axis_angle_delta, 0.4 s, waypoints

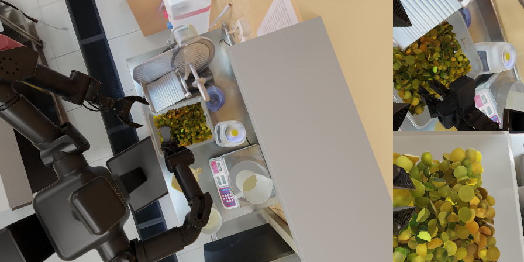R 315 113 105, 12 35 -93, 94 -34 0, 25. L 282 250 316, 48 -48 -73, -70 -71 0, 103. Camera 438 12 1362, 2 5 -100, 87 -49 0

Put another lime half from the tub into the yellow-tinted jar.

right position: -0.4 -4.0 8.6; rotation: -0.81 0.56 0.15 2.5; gripper: 2.2
left position: 0.0 0.0 0.0; gripper: 10.3
